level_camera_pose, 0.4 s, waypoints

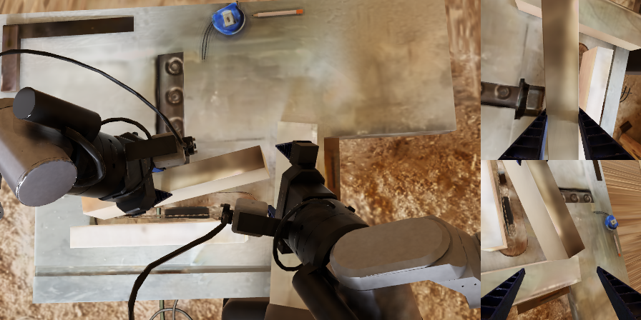R -22 699 44, -45 78 43, 17 -40 90, 102. L -203 718 40, 36 93 -8, 23 -17 -96, 40. Camera 873, -11 99 11, 99 11 0
R494675261455578543517460590102 L449680260536593492523483404040

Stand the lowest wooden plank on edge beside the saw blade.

R496677259469586540556483581103 L439686255531595502504501400022
